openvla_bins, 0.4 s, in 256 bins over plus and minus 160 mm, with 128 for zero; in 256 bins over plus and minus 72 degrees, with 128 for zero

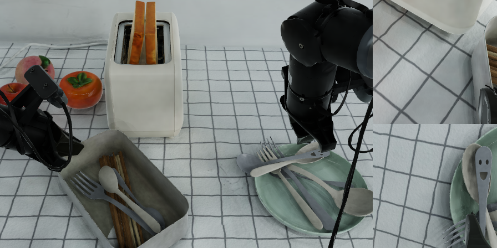R 184 11 617, 16 53 83, 24 80 -55, 24. L -183 36 634, 51 27 82, 62 54 -57, 2. Camera 520, 2 -73 -68

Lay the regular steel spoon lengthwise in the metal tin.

128 128 128 128 128 128 60 128 128 128 128 128 128 0
